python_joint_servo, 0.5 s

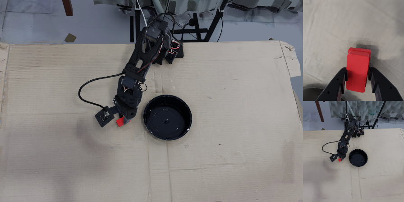R joints 31 21 6 49 -120, 216 -134 27, 25 -12 -96, -88 -45 -17, 17. Camera 515 -129 792, -41 10 -91, 6 99 8
arm.servo_j([0.536, 0.360, 0.106, 0.852, -2.097])
arm.gripper.move(0.017)

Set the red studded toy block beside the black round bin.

arm.servo_j([0.536, 0.397, 0.136, 0.797, -2.104])
arm.gripper.move(0.032)
